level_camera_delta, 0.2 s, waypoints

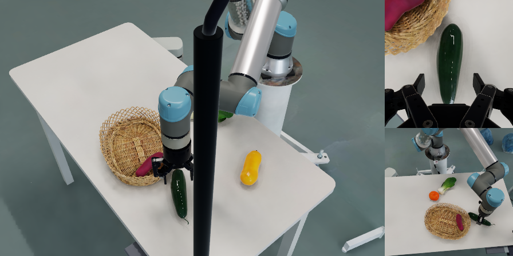R -42 934 676, 0 100 0, 99 0 16, 74. Camera 1012, 0 73 69, 100 0 0

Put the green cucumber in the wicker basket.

R502507499500500500501
